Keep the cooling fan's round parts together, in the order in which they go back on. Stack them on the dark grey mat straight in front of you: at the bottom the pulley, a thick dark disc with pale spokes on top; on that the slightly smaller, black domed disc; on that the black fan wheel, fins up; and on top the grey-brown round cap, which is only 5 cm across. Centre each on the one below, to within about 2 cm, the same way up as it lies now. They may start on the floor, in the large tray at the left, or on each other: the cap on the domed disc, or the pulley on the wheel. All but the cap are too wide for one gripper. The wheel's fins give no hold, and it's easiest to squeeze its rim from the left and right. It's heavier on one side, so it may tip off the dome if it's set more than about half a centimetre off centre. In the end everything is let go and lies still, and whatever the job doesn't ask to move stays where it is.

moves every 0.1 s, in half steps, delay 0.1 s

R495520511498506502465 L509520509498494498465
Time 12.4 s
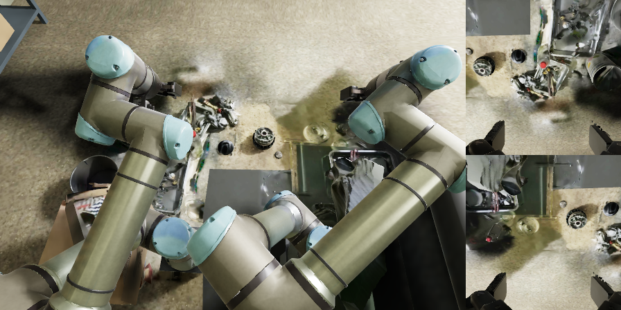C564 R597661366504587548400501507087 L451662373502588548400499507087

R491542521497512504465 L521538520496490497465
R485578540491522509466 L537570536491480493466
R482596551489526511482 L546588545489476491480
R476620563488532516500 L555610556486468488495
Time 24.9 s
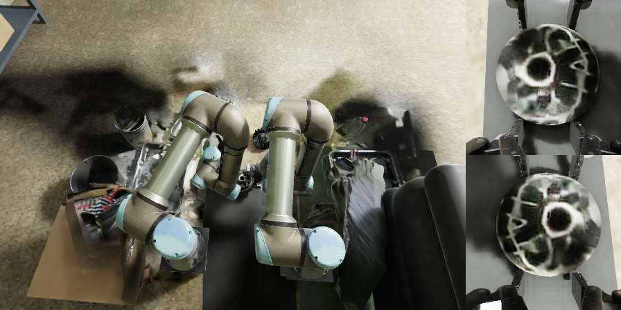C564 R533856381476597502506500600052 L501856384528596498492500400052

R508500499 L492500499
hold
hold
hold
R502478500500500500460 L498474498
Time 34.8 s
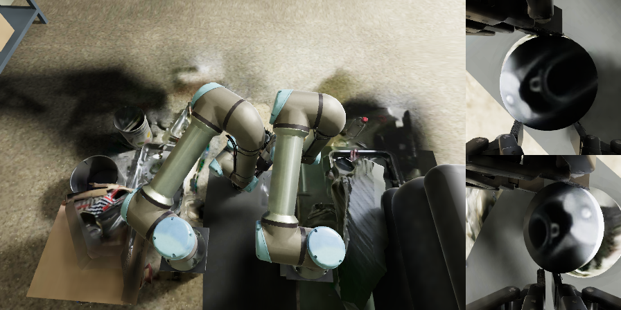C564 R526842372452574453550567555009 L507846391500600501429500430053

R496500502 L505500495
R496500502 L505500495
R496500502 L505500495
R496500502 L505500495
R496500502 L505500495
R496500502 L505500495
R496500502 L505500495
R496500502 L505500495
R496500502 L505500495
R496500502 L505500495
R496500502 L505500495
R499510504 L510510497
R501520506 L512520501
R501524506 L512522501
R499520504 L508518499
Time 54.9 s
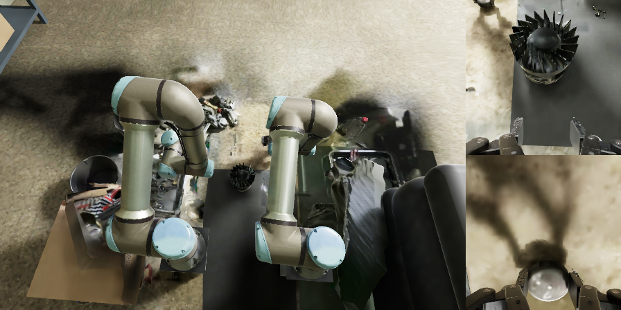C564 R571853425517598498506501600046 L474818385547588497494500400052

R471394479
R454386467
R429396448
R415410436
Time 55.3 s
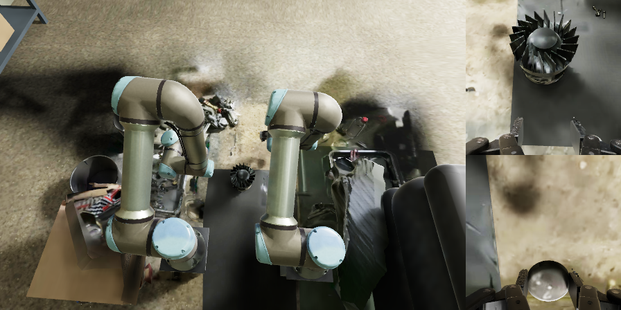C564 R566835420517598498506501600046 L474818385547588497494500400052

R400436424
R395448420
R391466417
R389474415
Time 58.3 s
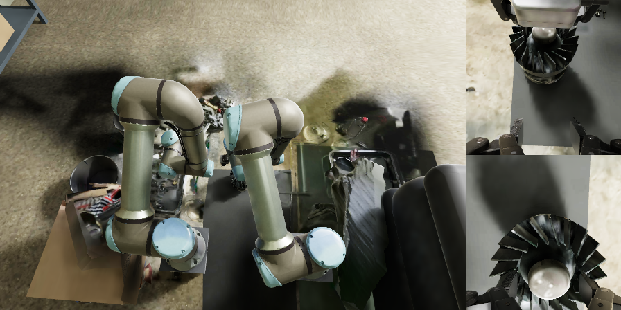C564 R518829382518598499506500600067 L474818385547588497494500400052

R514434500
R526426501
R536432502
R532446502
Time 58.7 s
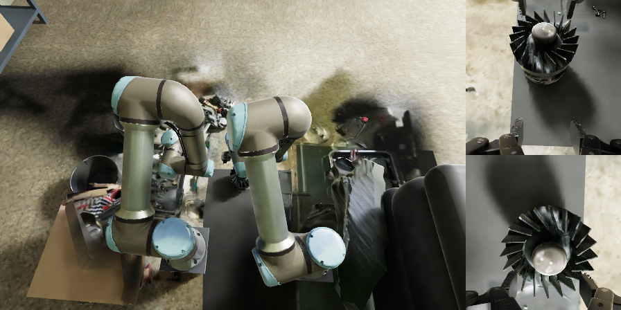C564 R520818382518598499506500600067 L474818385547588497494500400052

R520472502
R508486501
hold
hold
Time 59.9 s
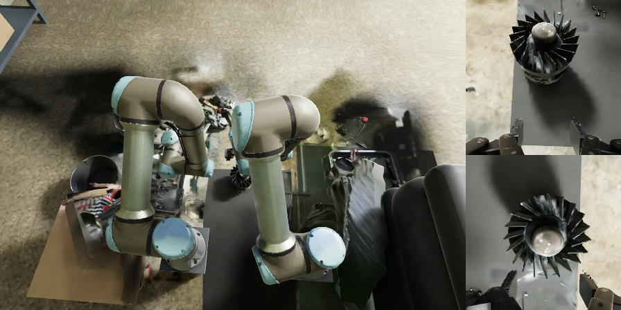C564 R524813382518598499506500600067 L474818385547588497494500400052

hold
hold
hold
hold
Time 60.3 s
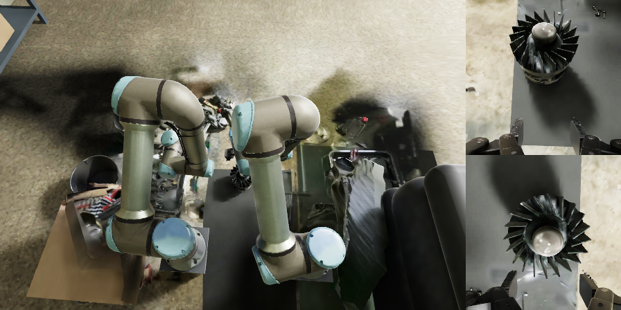C564 R524813382518598499506500600067 L474818385547588497494500400052

done
